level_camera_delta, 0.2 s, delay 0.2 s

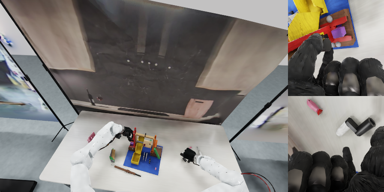R 389 1212 462, -2 100 -1, 50 0 -86, 53, tips -17 -108 188, -18 -178 187, -4 -125 121, 9 -127 110, 20 -126 101. L -99 1141 584, 57 58 -58, 19 60 78, 15, tips 9 124 183, 0 161 181, 1 125 124, 13 124 111, 23 124 101. Camera 1274, 1 71 71, 100 -1 0

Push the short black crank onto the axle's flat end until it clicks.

R499501500500499500498t500500500i500500500l500500500 L500500500500500500485t500500500i500501500l500500500
